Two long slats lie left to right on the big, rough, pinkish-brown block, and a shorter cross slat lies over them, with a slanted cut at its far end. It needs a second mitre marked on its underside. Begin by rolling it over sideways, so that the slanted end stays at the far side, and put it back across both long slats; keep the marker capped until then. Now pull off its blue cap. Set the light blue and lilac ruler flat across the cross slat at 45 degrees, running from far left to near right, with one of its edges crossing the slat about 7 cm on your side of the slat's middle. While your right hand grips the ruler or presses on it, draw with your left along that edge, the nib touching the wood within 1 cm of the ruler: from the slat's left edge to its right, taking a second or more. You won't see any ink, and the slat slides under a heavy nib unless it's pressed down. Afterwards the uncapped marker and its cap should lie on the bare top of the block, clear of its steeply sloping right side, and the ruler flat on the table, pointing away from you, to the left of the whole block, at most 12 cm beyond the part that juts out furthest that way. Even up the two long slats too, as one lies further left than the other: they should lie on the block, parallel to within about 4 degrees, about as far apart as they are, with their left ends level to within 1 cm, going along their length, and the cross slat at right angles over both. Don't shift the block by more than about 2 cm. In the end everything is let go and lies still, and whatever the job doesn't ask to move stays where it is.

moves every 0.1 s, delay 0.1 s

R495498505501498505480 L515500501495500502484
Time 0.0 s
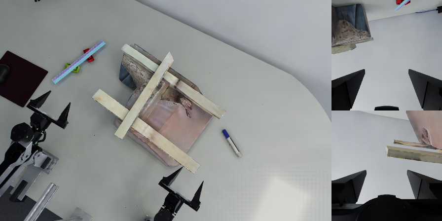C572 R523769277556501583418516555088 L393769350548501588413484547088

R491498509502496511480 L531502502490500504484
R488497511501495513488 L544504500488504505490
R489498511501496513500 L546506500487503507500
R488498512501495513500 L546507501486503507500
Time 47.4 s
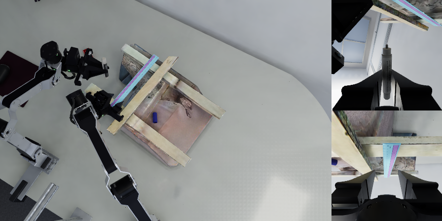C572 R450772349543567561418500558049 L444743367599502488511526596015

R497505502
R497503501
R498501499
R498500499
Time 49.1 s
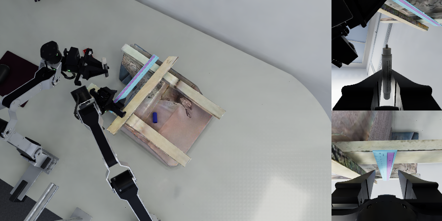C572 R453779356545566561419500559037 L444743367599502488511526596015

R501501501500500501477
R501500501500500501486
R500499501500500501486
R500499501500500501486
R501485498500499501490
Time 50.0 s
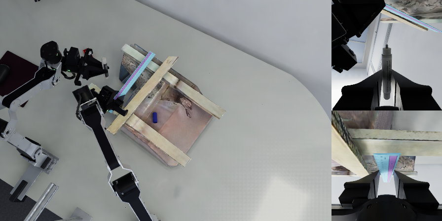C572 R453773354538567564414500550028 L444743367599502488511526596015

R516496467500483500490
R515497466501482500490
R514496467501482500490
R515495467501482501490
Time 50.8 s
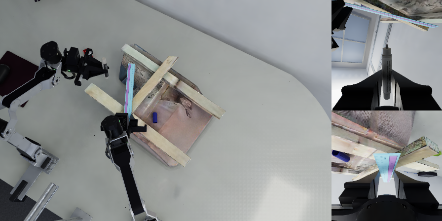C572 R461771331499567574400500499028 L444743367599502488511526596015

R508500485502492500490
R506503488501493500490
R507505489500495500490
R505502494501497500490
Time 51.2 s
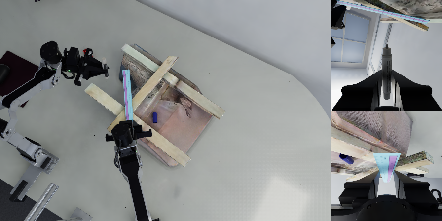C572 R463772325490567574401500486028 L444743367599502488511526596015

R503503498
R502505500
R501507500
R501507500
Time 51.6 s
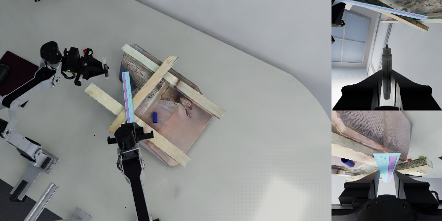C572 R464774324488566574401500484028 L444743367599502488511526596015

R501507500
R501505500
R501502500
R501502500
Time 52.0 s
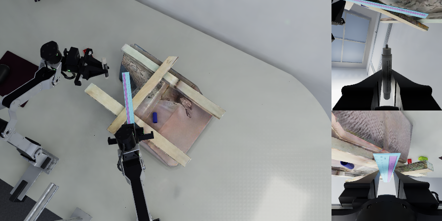C572 R463775324488565575401500484028 L444743367599502488511526596015

R501502500
R502502500
R502502500
R501502500
R501502500
R501502500
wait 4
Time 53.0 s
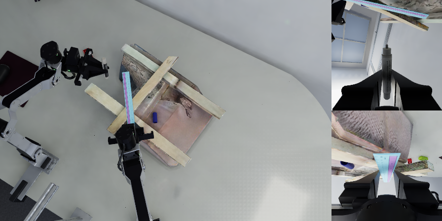C572 R464775325488565575401500484028 L444743367599502488511526596015

L512507494
L523513487
L531517481
L522515486
L521515487
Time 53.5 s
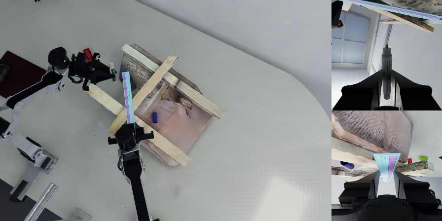C572 R464775325488565575401500484028 L453747361599501487513525596015

L524515487
L526516484
L523516486
L516515491
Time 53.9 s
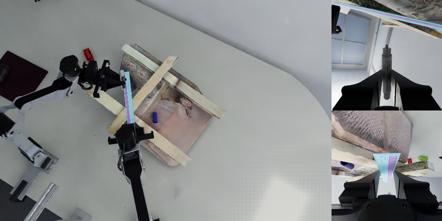C572 R464775325488565575401500484028 L461750358599501488512524596015

L512514494
L509513495
L507511496
L506509497
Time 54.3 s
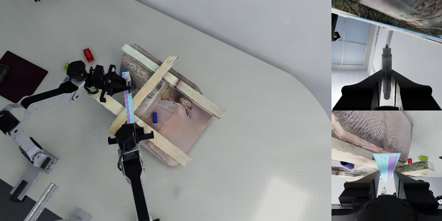C572 R464775325488565575401500484028 L466755355599501487512525596015

L505508498
L505508498
L505508498
L505508498
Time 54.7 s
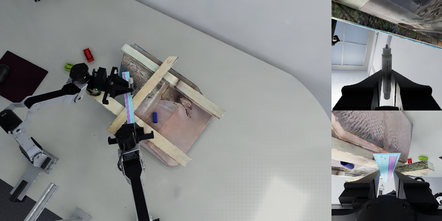C572 R464775325488565575401500484028 L467757354599501487512524596015

L503506499
L501503500
hold
hold
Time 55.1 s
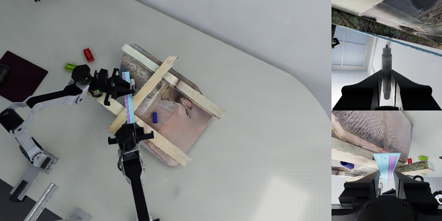C572 R464775325488565575401500484028 L468758354599501487512525596015

hold
hold
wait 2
L502503500
L504504500
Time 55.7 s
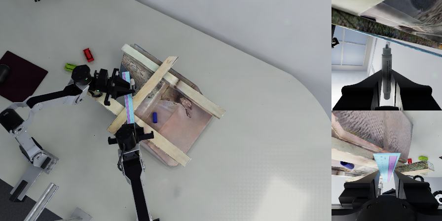C572 R464775325488565575401500484028 L468758354599501488512525596015

L505506500
L504506500
L503506500
L501505500
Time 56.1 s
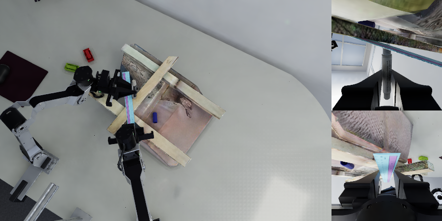C572 R464775325488565575401500484028 L470761354599501488512525596015

L501505500
L500505500
L500507500
L500500500500500500490
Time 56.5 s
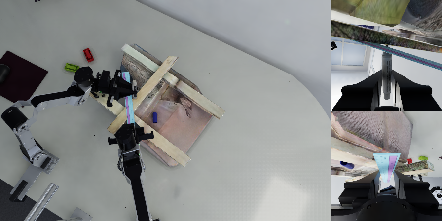C572 R464775325488565575401500484028 L470761354599500488512524596015

hold
hold
hold
L499500500
L497499500
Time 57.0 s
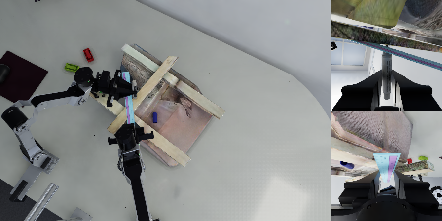C572 R464775325488565575401500484028 L470761354599500488512524596015

L495500500
L494501500
L496503500
L497504501
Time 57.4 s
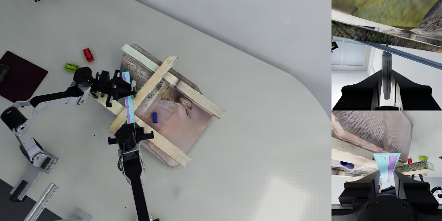C572 R464775325488565575401500484028 L469761353599501488512524596015

L498504497
L499503494
L500503491
L501503490
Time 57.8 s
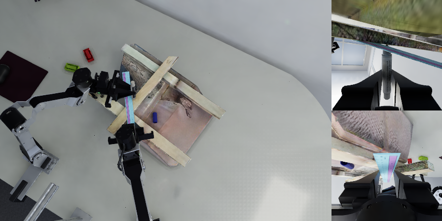C572 R464775325488565575401500484028 L468761353599500488512523597015

L501503489
L501502489
L501502489
L501503489
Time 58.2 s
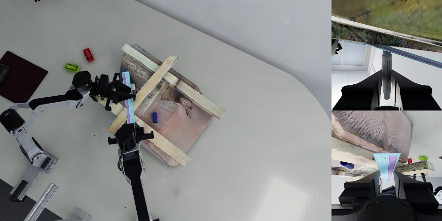C572 R464775325488565575401500484028 L469761350599500488512523597015

L501503490
L501503490
L500503490
L500503490
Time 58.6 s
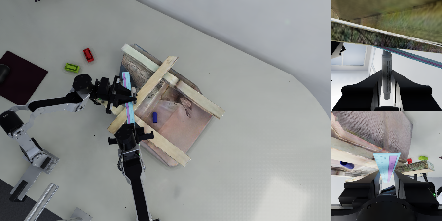C572 R464775325488565575401500484028 L470761347599500488512523597015

L500503492
L501503492
L501503492
L500503493
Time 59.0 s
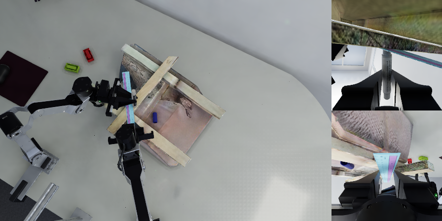C572 R464775325488565575401500484028 L470761344599500488512523597015

L500503495
L500503497
L500502498
L499502498
L499503499
L500503499
L500502500
L500502500
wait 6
L500501497
L501501494
L501501491
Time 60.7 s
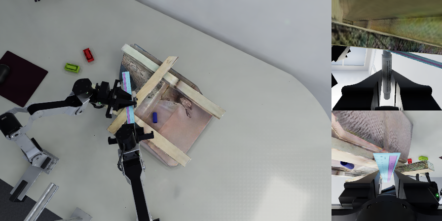C572 R464775325488565575401500484028 L470761343599500488512523597015

L501501489
L501489491
L500477493
R500498500500500500521 L503480499501496505490
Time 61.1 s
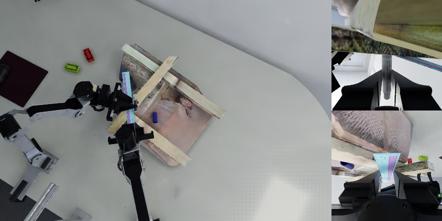C572 R464775325488565575401500484028 L471762340599503488511526596015

R500496500500500500521 L507487502502493510490
R500495501500500501515 L510491503502491514490
R499491503 L511491503502491514490
R502478495 L510491503502492513490
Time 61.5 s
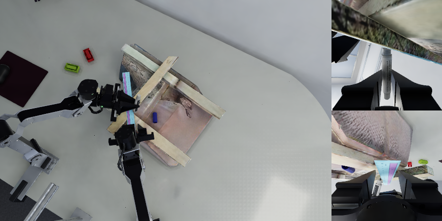C572 R464777323489568573401501484047 L473764341597522497496530595015

R503466488503500501500 L510492503502493513490
R503464491505500501500 L508490503502495508490
R510468488506501502500 L507489503503495506490
R519477481505501502500 L507492505502494507490
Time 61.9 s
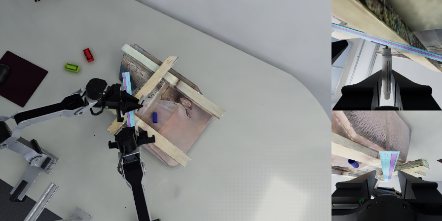C572 R466771319489569572401501484047 L475765341592540505482528594015

R525479476504502501500 L508494503502494509490
R527481475504502501500 L509492504502494509490
R527482475504502501500 L510492503502495508490
R529483475504502501500 L510492504501495508490
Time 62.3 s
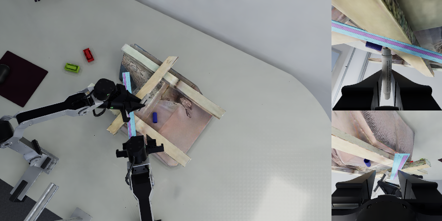C572 R475768310490569572401501486047 L477767342583554513470525592015

R518485486504501501500 L508491503501496504490
R518485486505502501500 L508490503502496504490
R522485481504501501500 L508492504502495507490
R529485475504503500500 L509493504501494509490
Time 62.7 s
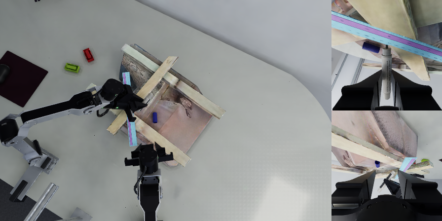C572 R484766301490569572401500486047 L478769343573566518460520590015

R519485485505503500500 L508491503501496504490
R519486485504502500500 L509491503501497504490
R522486480504501500500 L508493505501495506490
R530485476504504500500 L510493505502494508490
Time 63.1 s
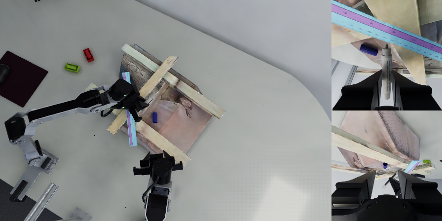C572 R491764294490569572401500487047 L480770344565573520454517587015

R520486486505503499500 L508492503502497504490
R520486485504503499500 L509492502501497504490
R523485480504501499500 L507494504501494507490
R531484475504504499500 L510493505501494508490
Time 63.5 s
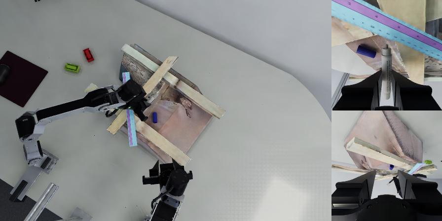C572 R500762285490568572401499487047 L481772345552582524445510583015

R521487486503504498500 L509492503501497504490
R511490496503504498500 L509494504502495506490
R502491501503501498500 L508498505501492512490
R501492501503500498500 L512503503501495507490
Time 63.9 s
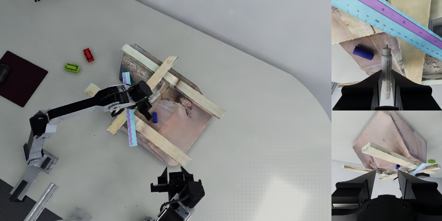C572 R505761282492568573400499491047 L482773346539588526439504579015

R502493501503500498500 L513510504
R502492502503500498500 L507515504
R501493502 L504515503
R500496501 L502506503502499498518
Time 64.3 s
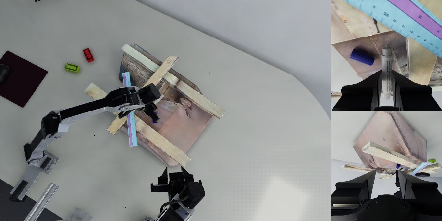C572 R506760282493567574400499491047 L485780346535590527437501577015

R500498501 L500499502501500499517
L501498502501500499514
L502494502
L503492502
